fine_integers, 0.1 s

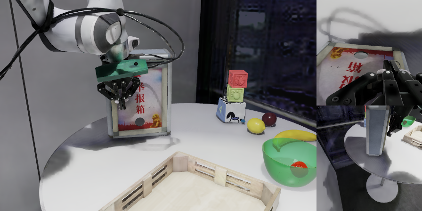R 597 268 137, 19 16 -97, -92 37 -11, 6. Camera 209 -503 473, 52 77 -37, 83 -56 0
59731,26845,13742,-16313,23882,437,565

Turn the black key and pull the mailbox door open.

59962,26108,13443,-18178,23148,2218,0
